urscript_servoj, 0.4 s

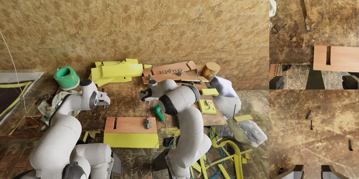R joints 29 28 -11 -124 16 152 -22, 534 -135 78, 0 4 -100, 96 -29 -1, 23. L joints 1 -39 -1 -158 0 119 45, 332 308 328, 2 1 -100, 0 -100 -1, 78. Camera -117 35 1091, 62 -2 -79, -4 -100 -1
servoj([0.5064, 0.4941, -0.1874, -2.1701, 0.2715, 2.6563, -0.3867]) # right
rq_move(179) # right
servoj([0.0185, -0.6856, -0.0151, -2.7507, 0.0042, 2.0818, 0.7906]) # left
rq_move(0) # left

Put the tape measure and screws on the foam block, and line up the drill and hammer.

servoj([0.5609, 0.5921, -0.1920, -2.0576, 0.2170, 2.6328, -0.3682]) # right
rq_move(178) # right
